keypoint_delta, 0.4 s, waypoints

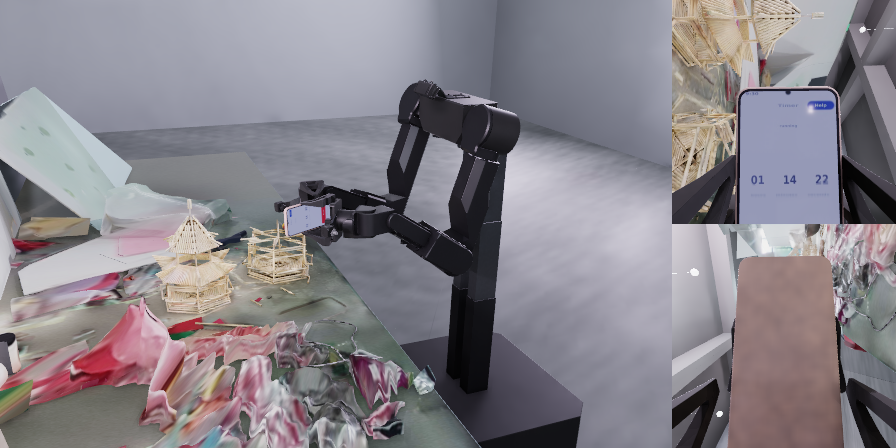R -54 574 1668, 15 -6 -99, 5 100 -5, 99. L -79 576 1621, -96 4 29, -3 -100 4, 79. Camera 791, 0 34 94, 100 0 0

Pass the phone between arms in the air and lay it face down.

R502500500504540497497470504 L500500499500516501499486502
